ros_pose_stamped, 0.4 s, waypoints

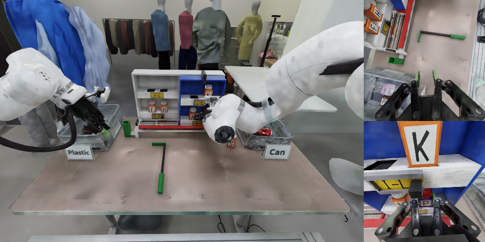R 675 -134 121, 94 2 -33, 2 -100 0, 39. L 468 309 160, 13 -45 -88, -96 -27 0, 42. Camera -58 15 561, 83 -3 -55, -2 -100 2
right_pose: {position: {x: 0.6747, y: -0.1341, z: 0.1210}, orientation: {x: -0.816, y: -0.005, z: -0.578, w: 0.006}}
right_gripper: {position: 0.0390}
left_pose: {position: {x: 0.4676, y: 0.3092, z: 0.1601}, orientation: {x: 0.773, y: -0.586, z: 0.194, w: 0.147}}
left_gripper: {position: 0.0424}

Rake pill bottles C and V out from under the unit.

right_pose: {position: {x: 0.6709, y: -0.1354, z: 0.1167}, orientation: {x: -0.819, y: -0.005, z: -0.574, w: 0.006}}
right_gripper: {position: 0.0545}
left_pose: {position: {x: 0.4678, y: 0.3093, z: 0.1600}, orientation: {x: 0.773, y: -0.586, z: 0.194, w: 0.147}}
left_gripper: {position: 0.0419}
